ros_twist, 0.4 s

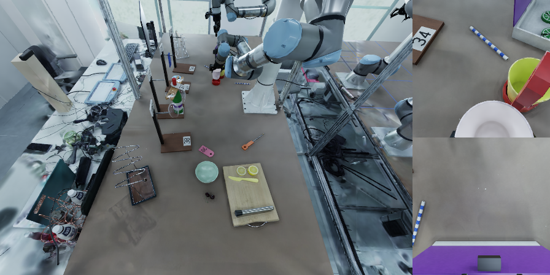R 348 -652 241, -12 3 -99, -29 -96 0, 55. L 349 -242 119, 12 -47 -87, -97 -22 -2, 76. Camera 403 1107 996, 1 -59 -80, -100 -4 2

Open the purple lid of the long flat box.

right_twist: {linear: {x: 0.000, y: 0.000, z: 0.000}, angular: {x: 0.00, y: 0.00, z: 0.00}}
right_gripper: {position: 0.054}
left_twist: {linear: {x: 0.001, y: 0.000, z: 0.000}, angular: {x: -0.01, y: -0.01, z: 0.00}}
left_gripper: {position: 0.036}
